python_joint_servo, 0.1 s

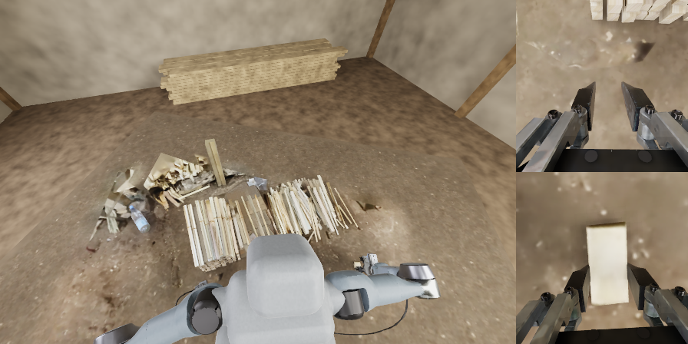R joints -46 17 -59 62 95 -2 -9, 203 -614 13, 25 -3 -97, -11 -99 0, 39. L joints 111 -22 -1 -115 -78 -10 -40, 144 369 111, 40 13 -91, 29 -96 0, 29. Camera -67 44 1472, 63 -2 -78, -7 -100 -3
right.servo_j([-0.799, 0.300, -1.029, 1.086, 1.656, -0.042, -0.155])
right.gripper.move(0.039)
left.servo_j([1.930, -0.392, -0.021, -2.003, -1.362, -0.174, -0.698])
left.gripper.move(0.029)

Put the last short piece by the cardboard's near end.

right.servo_j([-0.789, 0.253, -1.025, 1.146, 1.654, -0.050, -0.142])
right.gripper.move(0.000)
left.gripper.move(0.030)
